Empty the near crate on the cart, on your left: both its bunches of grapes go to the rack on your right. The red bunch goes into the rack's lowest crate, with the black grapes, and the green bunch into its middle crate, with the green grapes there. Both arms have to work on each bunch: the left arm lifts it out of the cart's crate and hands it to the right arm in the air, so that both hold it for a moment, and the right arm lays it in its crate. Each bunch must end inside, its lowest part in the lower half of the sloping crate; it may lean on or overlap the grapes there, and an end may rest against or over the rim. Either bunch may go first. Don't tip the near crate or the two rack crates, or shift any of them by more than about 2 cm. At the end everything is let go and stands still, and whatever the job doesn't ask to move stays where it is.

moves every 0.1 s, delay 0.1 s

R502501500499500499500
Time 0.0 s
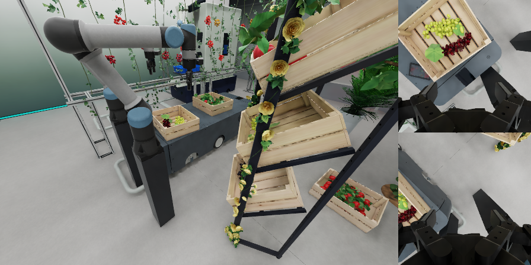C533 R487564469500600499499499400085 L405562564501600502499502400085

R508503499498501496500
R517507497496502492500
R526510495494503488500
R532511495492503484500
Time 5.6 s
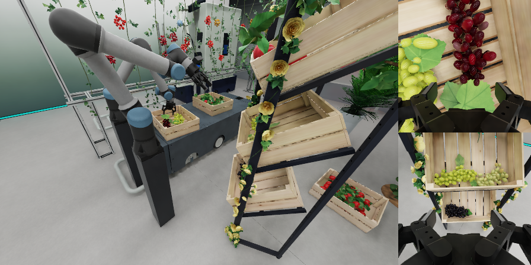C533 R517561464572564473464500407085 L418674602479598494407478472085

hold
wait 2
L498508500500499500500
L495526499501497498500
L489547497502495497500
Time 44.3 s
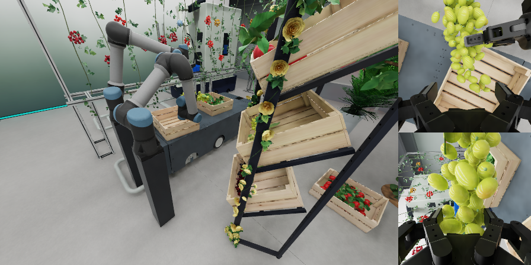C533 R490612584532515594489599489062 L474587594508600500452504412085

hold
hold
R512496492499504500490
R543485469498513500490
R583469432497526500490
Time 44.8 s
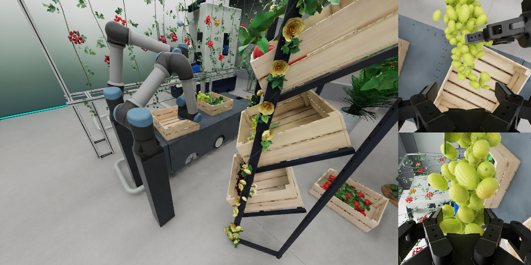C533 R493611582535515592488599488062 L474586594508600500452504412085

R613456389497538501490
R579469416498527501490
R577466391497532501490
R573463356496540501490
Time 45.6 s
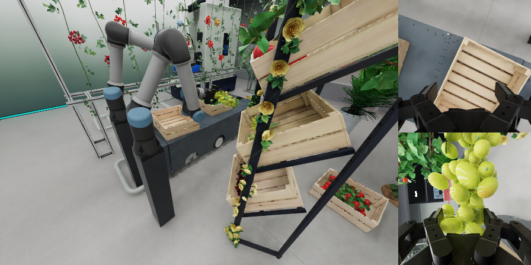C533 R545586502591521535479598495061 L474586594508600500452504412085

R494482380497532502490
R480486387497531502490
R469484370496536502490
R474493421498522502490
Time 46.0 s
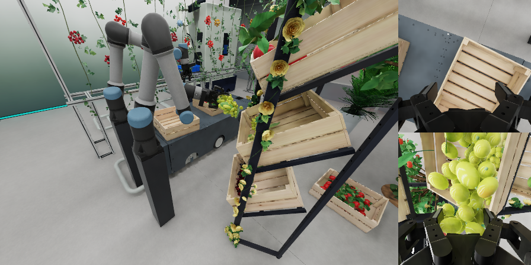C533 R543577453597523490477597501060 L474586594508600500452504412085

R487498466499510501490
R497501491
R500503499
R499503500
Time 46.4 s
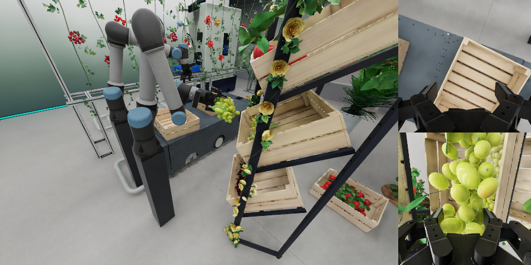C533 R538576439594523477477597504060 L474586594508600500452504412085

R499503500
R499502500
R500502500
hold
hold
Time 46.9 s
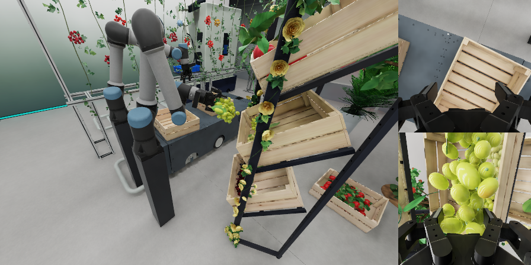C533 R538576439594524476476597503060 L474586594508600500452504412085

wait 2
R509503500500499501490
R533508497500498504490
R565516491501496507490
R592523480502494509490
R604528467504493509490
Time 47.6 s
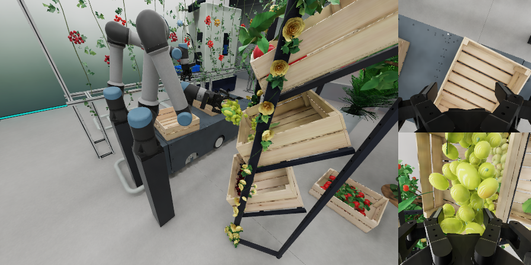C533 R553580437593529480471596503060 L474586594508600500452504412085

R603529456505493509490
R591527450506494508490
R571521452505495507490
R545514465504497504490
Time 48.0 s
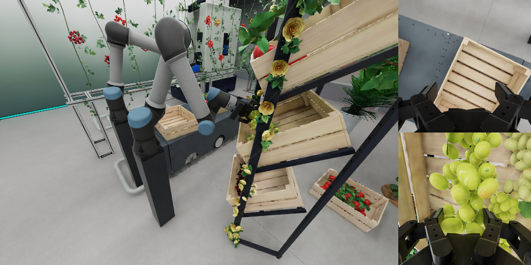C533 R588589422591540490460592506059 L474586594508600500452504412085

R520506483502498502490
R505503495
hold
hold
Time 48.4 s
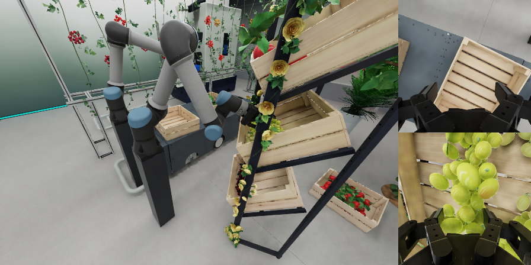C533 R596592416590543493458590507060 L474586594508600500452504412085

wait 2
R501501499
R501502500
R501503500
R501503500
R501502500
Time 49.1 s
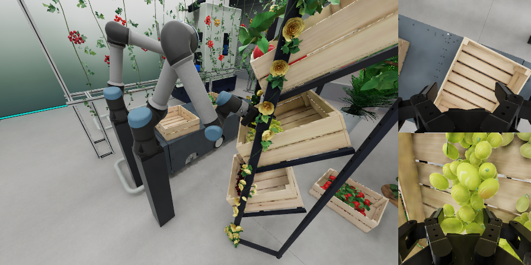C533 R596593415590543493457590507060 L474586594508600500452504412085

R501502500
R502502500
R502502500
R502502500
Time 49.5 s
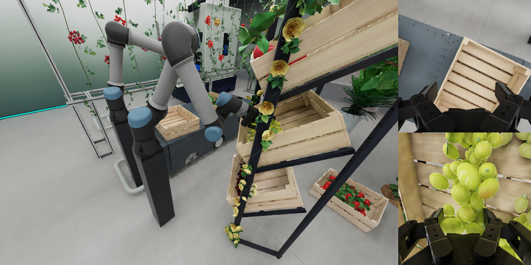C533 R596594415590543493457590507060 L474586594508600500452504412085

R501502500
R501502500
R500500500
hold
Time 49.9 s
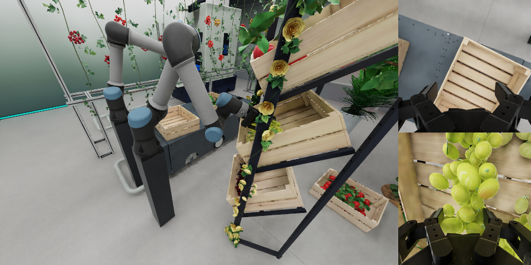C533 R597594415590543493458590507060 L474586594508600500452504412085

R499499500
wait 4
R500500500500500500525
R500500500500500500525
R500499500500500500525
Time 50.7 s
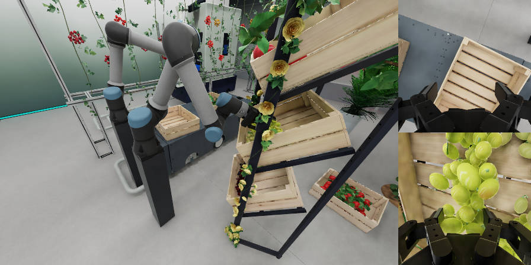C533 R596594415590543493457590507062 L474586594508600500452504412085

R500499500500500500520
R500499500500500500507
hold
R491493501
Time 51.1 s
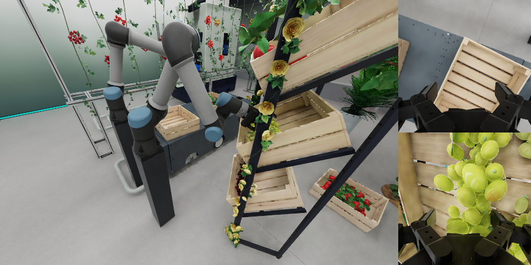C533 R596594415590543493457590507085 L474586594508600500452504412085

R481486502
R468476503
R461472503
R455467503
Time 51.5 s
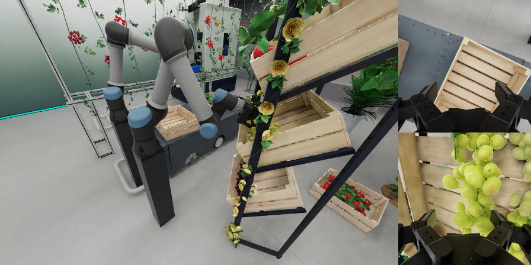C533 R589589416590543493457590507085 L474586594508600500452504412085

R454466503
R454466503
R456468504
R462473503
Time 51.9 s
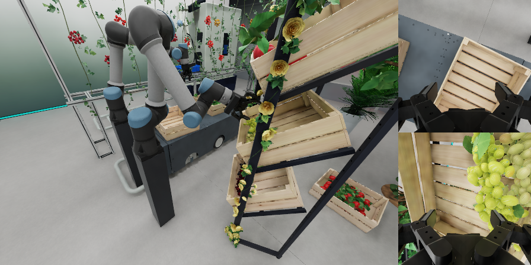C533 R572576417590543493457590507085 L474586594508600500452504412085

R468477503
R482487501
R492495501
hold
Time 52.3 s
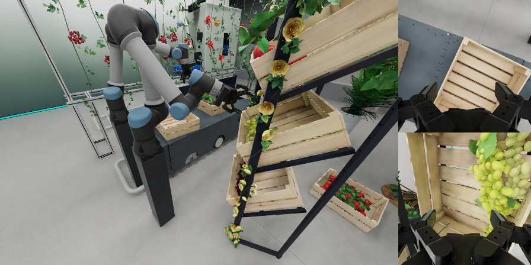C533 R562569418590543493458590507085 L474586594508600500452504412085

hold
hold
hold
hold
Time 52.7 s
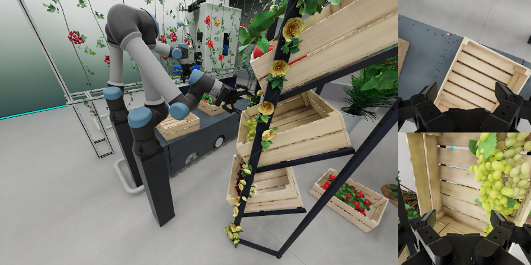C533 R562569418590543493458590507085 L474586594508600500452504412085

hold
hold
hold
hold
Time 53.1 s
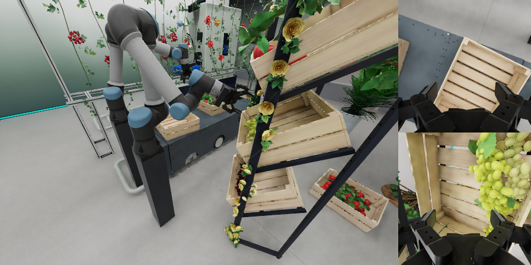C533 R562569418590543493457590507085 L474586594508600500452504412085

hold
hold
hold
hold
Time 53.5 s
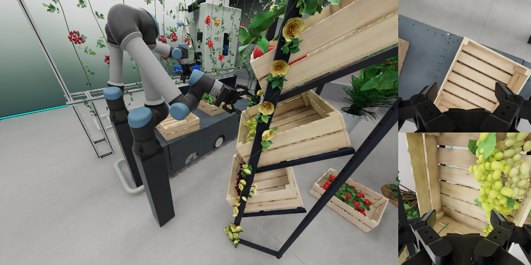C533 R562569418590543493457590507085 L474586594508600500452504412085

done
